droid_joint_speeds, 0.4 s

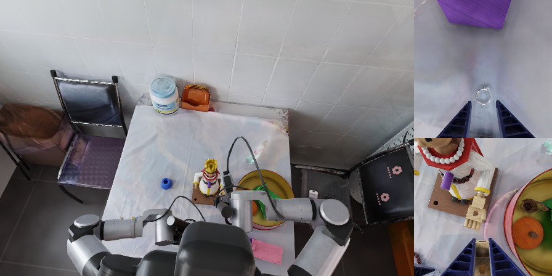R joints -81 -55 72 -132 -56 81 -9, 352 -74 195, 44 14 -88, 31 -95 0, 18. L joints -34 50 -66 -122 46 53 105, 200 20 22, 0 -53 -85, -100 0 0, 31. Camera 28 0 1264, 49 3 -87, 11 -99 2

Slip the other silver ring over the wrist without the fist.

[0.00, 0.00, 0.00, 0.00, 0.00, 0.00, 0.00, 1.00, 0.00, -0.06, -0.02, 0.07, -0.03, -0.01, 0.01, 0.70]
